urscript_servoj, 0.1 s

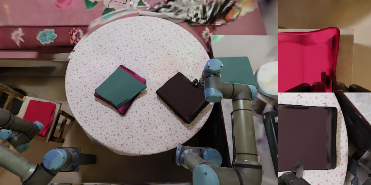R joints 83 -104 105 -86 -98 -140, 370 -404 297, -12 -12 -99, -71 -68 17, 88. L joints 140 -38 131 -188 -99 -29, 208 849 -216, 17 -4 -99, -97 19 -17, 9. Camera -2 0 1355, 34 -2 -94, 0 -100 2
servoj([1.4491, -1.8146, 1.8352, -1.4972, -1.7028, -2.4390]) # right
rq_move(0) # right
servoj([2.4409, -0.6629, 2.2876, -3.2885, -1.7339, -0.5046]) # left
rq_move(228) # left

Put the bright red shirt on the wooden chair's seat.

rq_move(1) # right
servoj([2.4748, -0.5816, 2.2684, -3.3432, -1.7367, -0.4705]) # left
rq_move(255) # left
